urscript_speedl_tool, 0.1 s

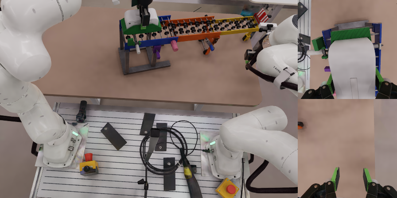R 506 872 580, 2 98 21, 100 0 -8, 50. L -24 729 686, -8 100 -2, -22 0 98, 71. Camera 1010, 1 92 40, 100 -1 0

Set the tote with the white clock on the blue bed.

speedl(in_tool([0.000, 0.000, 0.000, 0.00, 0.00, 0.00]), a=5) # right
rq_move(102) # right
speedl(in_tool([-0.001, 0.006, 0.024, -0.01, 0.03, 0.00]), a=5) # left
rq_move(160) # left
